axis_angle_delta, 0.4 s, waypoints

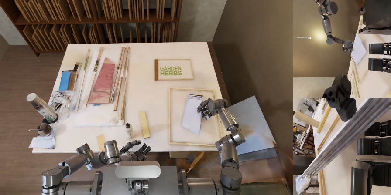R 576 -445 58, -25 92 -29, 9 32 94, 21, tips -62 -72 132, -64 -104 128, -33 -100 106, -6 -90 64. L 286 -6 204, 76 -57 30, -11 -58 -81, 49, tips -57 82 128, -66 139 126, -43 164 129, -11 105 31. Camera -82 -39 1335, 54 0 -84, -1 -100 -1

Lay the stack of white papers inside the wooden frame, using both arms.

right position: 0.0 -0.4 0.6; rotation: -0.95 0.31 -0.04 6.1; gripper: 3.2; thumb: 0.1 0.1 0.2; index: -0.2 -0.5 0.4; middle: -0.7 -2.1 2.1; ring: 0.0 0.0 0.0
left position: 0.0 0.0 0.0; rotation: 0.40 0.33 0.86 0.7; gripper: 4.9; thumb: 0.0 0.0 0.0; index: 0.0 0.0 0.0; middle: 0.0 0.0 0.0; ring: 0.0 0.0 0.1
